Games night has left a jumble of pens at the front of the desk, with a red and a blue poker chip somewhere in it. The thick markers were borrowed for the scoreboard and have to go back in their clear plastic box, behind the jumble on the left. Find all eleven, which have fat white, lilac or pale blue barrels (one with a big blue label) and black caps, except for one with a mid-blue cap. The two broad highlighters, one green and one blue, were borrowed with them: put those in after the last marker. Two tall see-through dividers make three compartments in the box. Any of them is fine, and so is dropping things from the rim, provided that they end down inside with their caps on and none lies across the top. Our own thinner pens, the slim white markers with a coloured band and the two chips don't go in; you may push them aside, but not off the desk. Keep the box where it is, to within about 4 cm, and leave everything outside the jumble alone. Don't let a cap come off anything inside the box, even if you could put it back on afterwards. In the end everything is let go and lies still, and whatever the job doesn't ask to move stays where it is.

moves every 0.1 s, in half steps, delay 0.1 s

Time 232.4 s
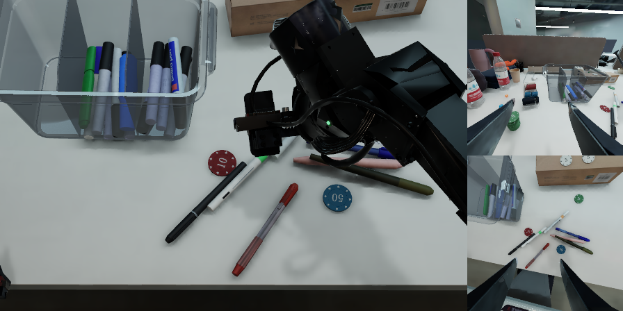C564 R523664340488590541598506517069 L428665317503502600600500497089

R516516491499498487500
R509510497498498492500
R506508499
R504508498
R504508498
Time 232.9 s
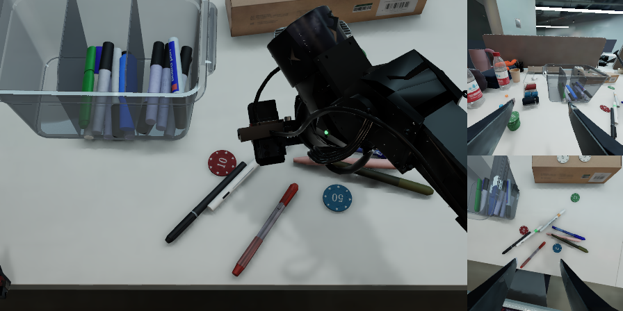C564 R525666339492591541598501518069 L428665317503502600600500497089

R504508498
R504508498
R504508498
R504506498
R503506499
R501504498
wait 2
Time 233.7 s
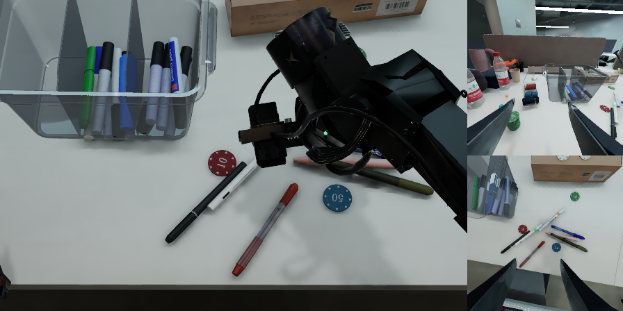C564 R525666339492591540598500518069 L428665317503502600600500497089

hold
hold
hold
hold
hold
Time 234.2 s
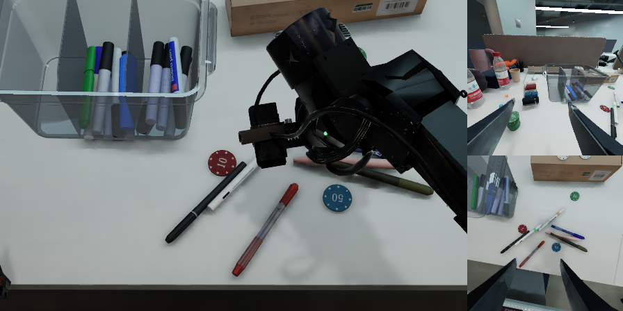C564 R525667339493591540598500518069 L428665317503502600600500497089

hold
hold
hold
hold
hold
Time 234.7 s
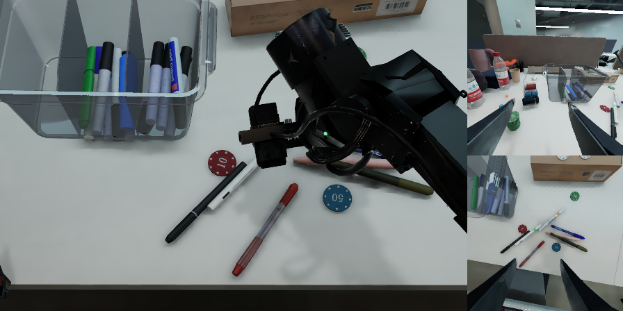C564 R525667339493591540598500518069 L428665317503502600600500497089

done
